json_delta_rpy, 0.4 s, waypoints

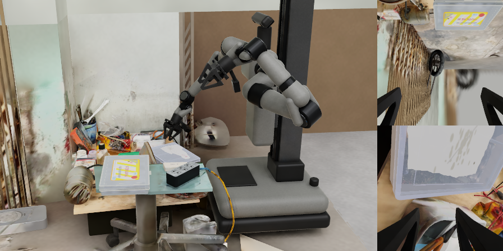R 370 -409 71, 45 25 -85, 63 59 51, 41. L 275 242 538, 78 -2 -63, 2 100 -1, 89. Camera 489 1797 946, -10 -93 -34, -99 10 0

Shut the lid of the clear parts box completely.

{"right": {"position": {"x": 1.0, "y": -0.2, "z": -4.0}, "grip": 0.47}}
